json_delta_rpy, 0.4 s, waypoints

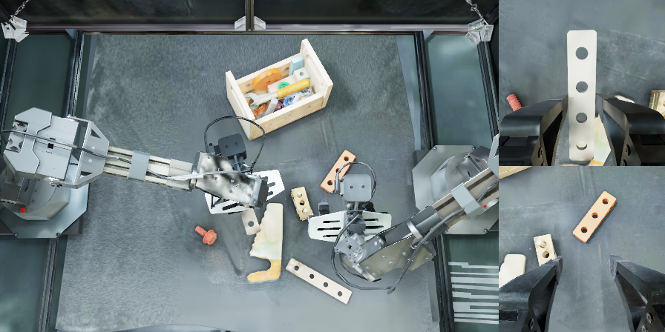R -45 -181 110, 64 1 -77, 2 -100 0, 49. L -26 19 77, 20 7 -98, 32 -95 -1, 29. Camera -241 5 1034, 29 0 -96, -1 -100 0

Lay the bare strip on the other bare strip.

{"right": {"position": {"x": -51.9, "y": 99.1, "z": 21.5}, "rotation": {"roll": 0.4, "pitch": -9.9, "yaw": 35.3}, "grip": 0.82}, "left": {"position": {"x": -12.3, "y": -3.0, "z": 27.1}, "rotation": {"roll": -0.6, "pitch": 0.1, "yaw": 25.9}, "grip": 0.00}}
